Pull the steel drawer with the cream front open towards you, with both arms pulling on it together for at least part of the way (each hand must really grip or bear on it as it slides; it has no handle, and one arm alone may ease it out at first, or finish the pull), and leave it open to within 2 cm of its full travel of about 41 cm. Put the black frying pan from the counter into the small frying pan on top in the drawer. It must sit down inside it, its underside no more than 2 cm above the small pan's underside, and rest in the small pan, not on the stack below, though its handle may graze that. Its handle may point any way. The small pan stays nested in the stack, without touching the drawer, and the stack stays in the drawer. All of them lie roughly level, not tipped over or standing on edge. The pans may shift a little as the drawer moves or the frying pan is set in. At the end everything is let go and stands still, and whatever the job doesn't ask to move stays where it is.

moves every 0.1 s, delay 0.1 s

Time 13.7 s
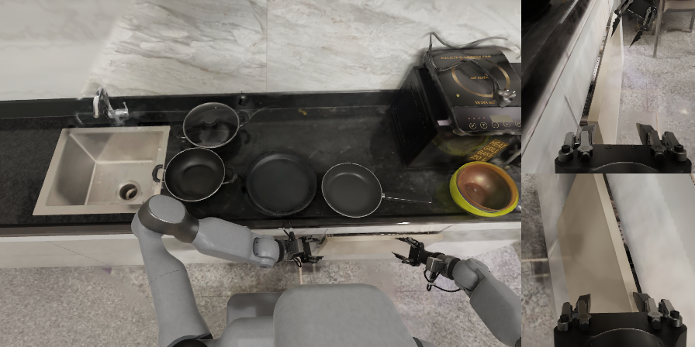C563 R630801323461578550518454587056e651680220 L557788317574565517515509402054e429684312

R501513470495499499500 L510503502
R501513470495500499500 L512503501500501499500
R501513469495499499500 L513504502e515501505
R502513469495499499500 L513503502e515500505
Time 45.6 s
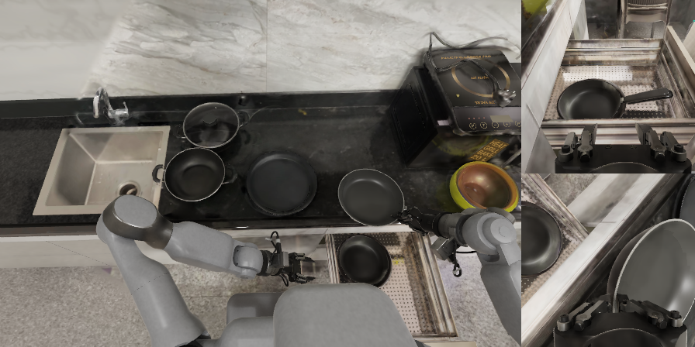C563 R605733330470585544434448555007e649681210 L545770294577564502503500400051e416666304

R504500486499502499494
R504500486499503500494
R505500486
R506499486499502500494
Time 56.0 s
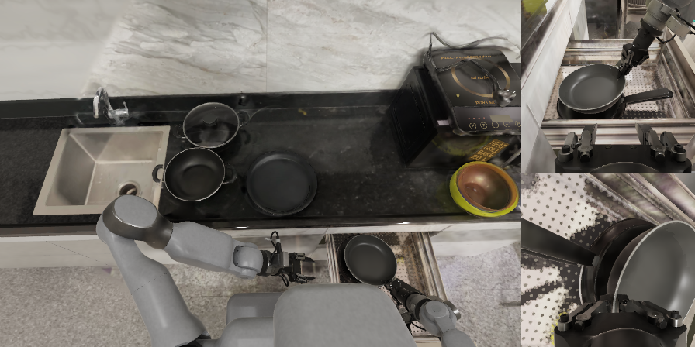C563 R618815292486587547459452577007e634696183 L545770294577564502503500400051e416666304

R498505502
R498505502
R498504503501499500494
R499505502
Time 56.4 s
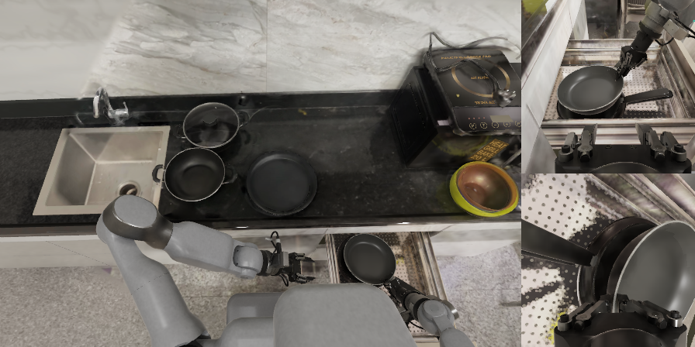C563 R617816293486587548459451577007e634697184 L545770294577564502503500400051e416666304

R499505501
R499503500
hold
hold
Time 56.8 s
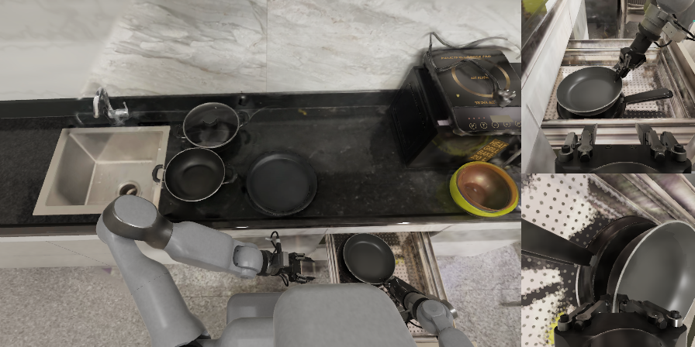C563 R617817293486587548459451577007e635698185 L545770294577564502503500400051e416666304

hold
R499505501
R499509501
R500510502
R500508501
R501507501501499499494
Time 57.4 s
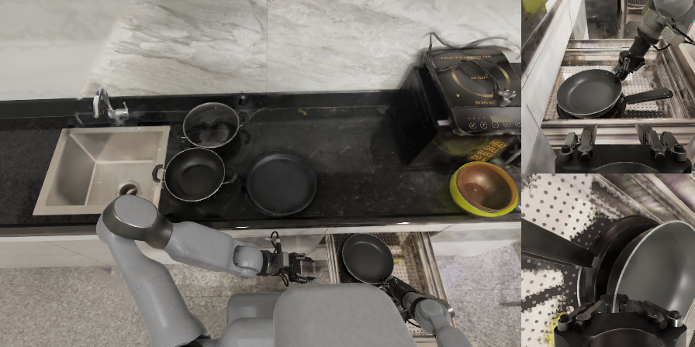C563 R617821294486587548459451577007e635700186 L545770294577564502503500400051e416666304

R500507501
R500507501
R500506501
R501505501
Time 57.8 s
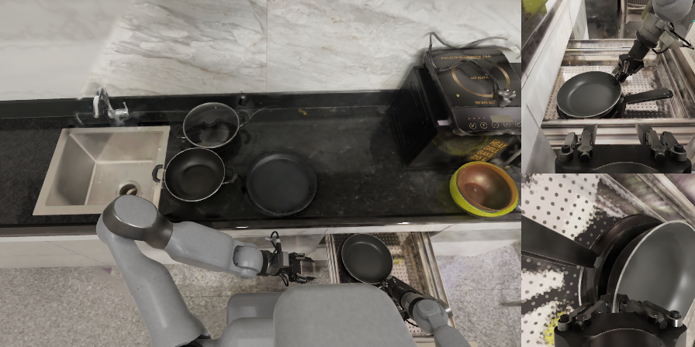C563 R617823295486586549458450576007e635701187 L545770294577564502503500400051e416666304

R500505500
R500504501
R500505501
R500505500
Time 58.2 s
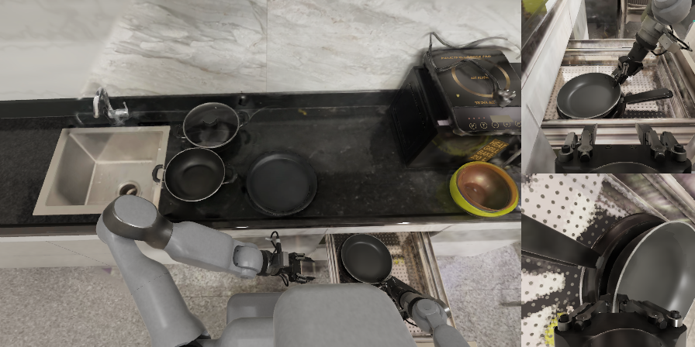C563 R618825295486586549458450576007e636702188 L545770294577564502503500400051e416666304

R500505500
R499505500
R500504500
R499504499
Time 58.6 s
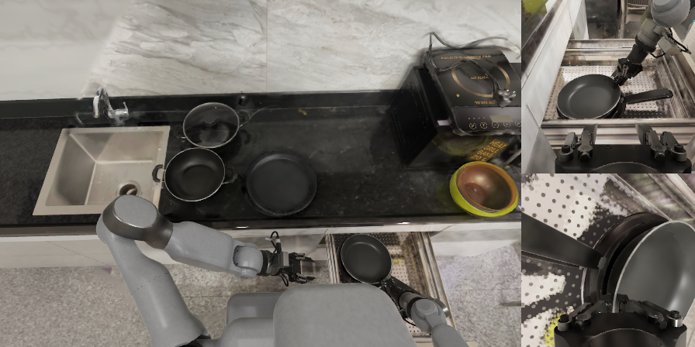C563 R617827295486586549458451576007e636704189 L545770294577564502503500400051e416666304

R500504499
R499505500
R500504500
hold
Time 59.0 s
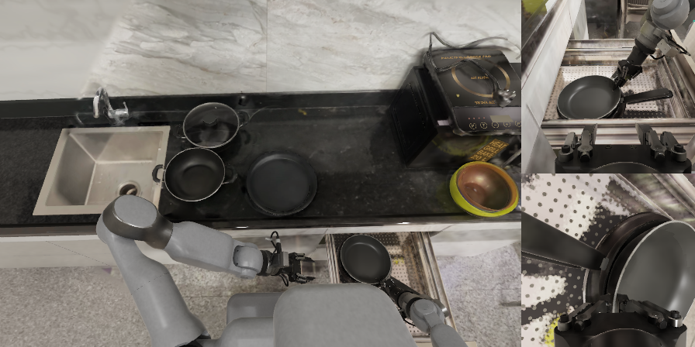C563 R617828295486586549458451576007e636704189 L545770294577564502503500400051e416666304

hold
hold
hold
R499500500500499499514
R499499500500499499506
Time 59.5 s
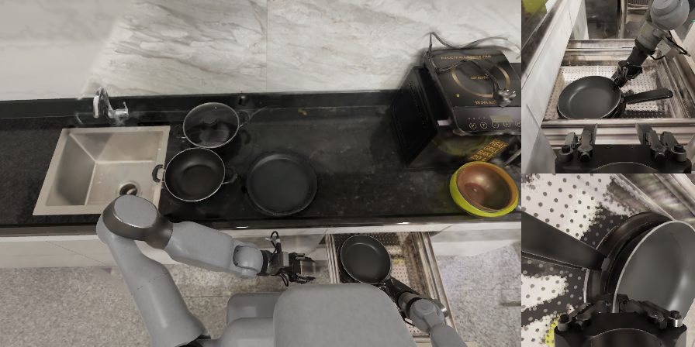C563 R618828295487586549457451576008e636704189 L545770294577564502503500400051e416666304

R499494498500500500505
R501491493
R501488492
R501488491
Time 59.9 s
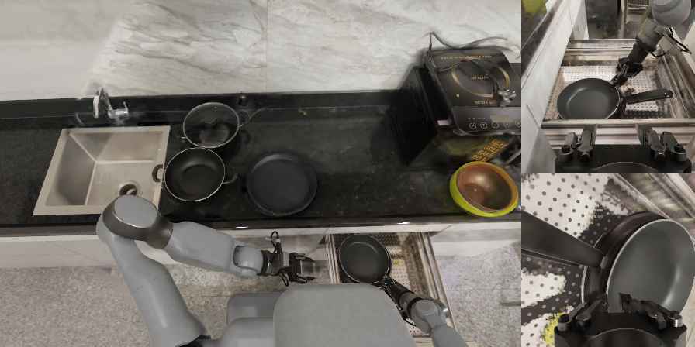C563 R618825295487586549457450575014e635702188 L545770294577564502503500400051e416666304

R501488490
R501490489
R501490490499500500504
R501488492
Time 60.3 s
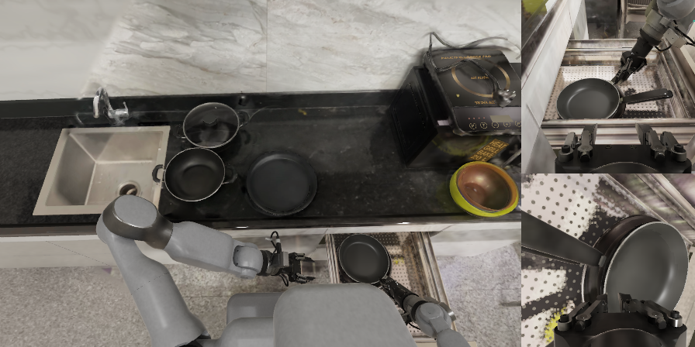C563 R618820292487586549457450575014e635698184 L545770294577564502503500400051e416666304

R501487493
R501487493
R501488493
R501489492
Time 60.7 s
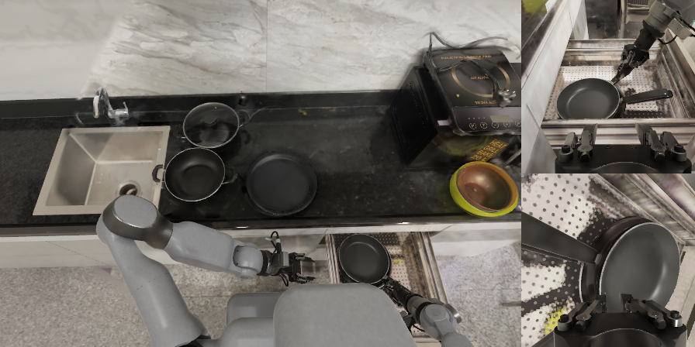C563 R619814291486586549457450575017e633694181 L545770294577564502503500400051e416666304

R501488493499500500508
R501487494499500500508
R501487495499500500506
R501487495
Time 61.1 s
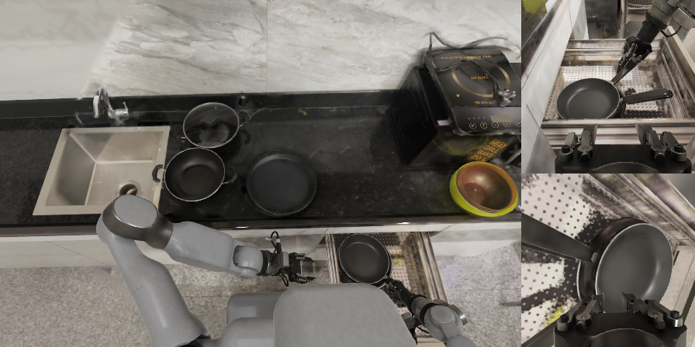C563 R619808290486586549457450575025e632690178 L545770294577564502503500400051e416666304

R501487495
R501487495
R501487494
R501492495
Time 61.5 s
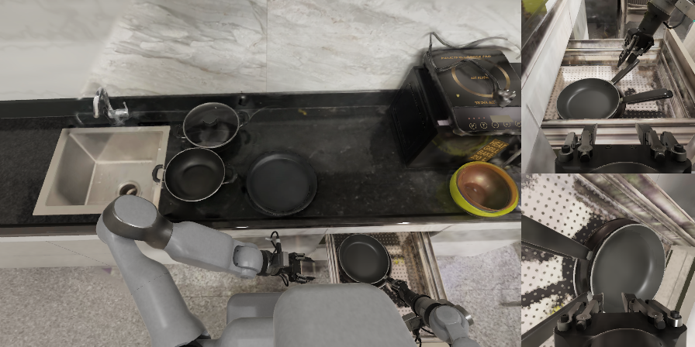C563 R619802289486586549457450575025e630688176 L545770294577564502503500400051e416666304

R501498496
R500501496
R500502496
R501502496
R501502496
R501502497
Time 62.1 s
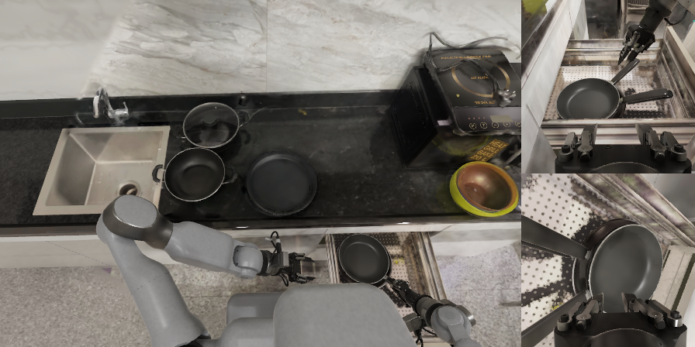C563 R619801289486586549457450575025e630687175 L545770294577564502503500400051e416666304

R501501498
hold
hold
hold
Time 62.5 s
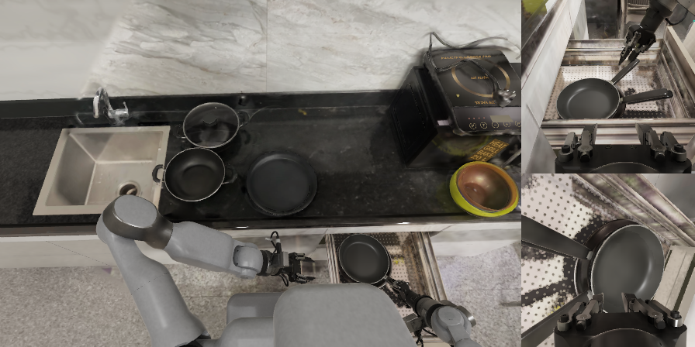C563 R619801289486586549457450576025e629687175 L545770294577564502503500400051e416666304

hold
hold
hold
hold
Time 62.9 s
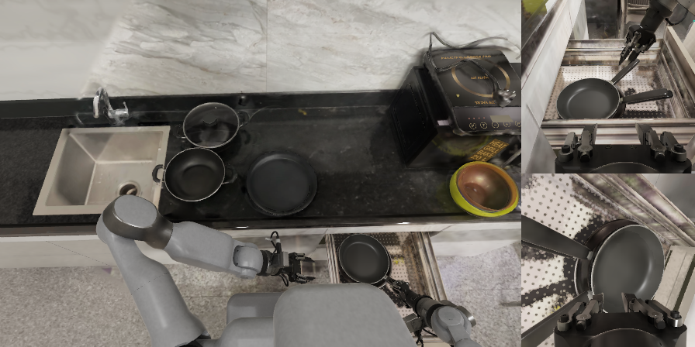C563 R619801289486586549457450576025e629687175 L545770294577564502503500400051e416666304

hold
hold
hold
hold
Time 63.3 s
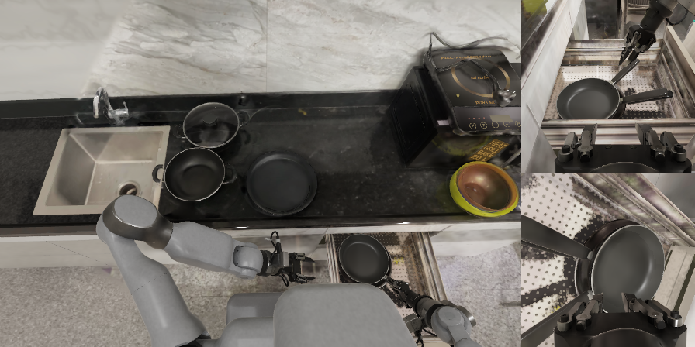C563 R619801288486586549457450576025e629687175 L545770294577564502503500400051e416666304

hold
hold
hold
hold
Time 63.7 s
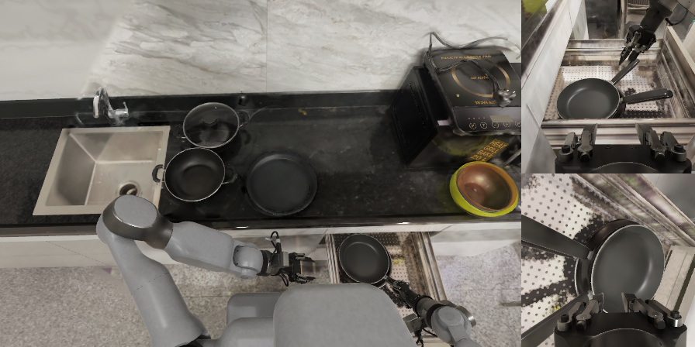C563 R619801288486586549457450576025e629687175 L545770294577564502503500400051e416666304

done
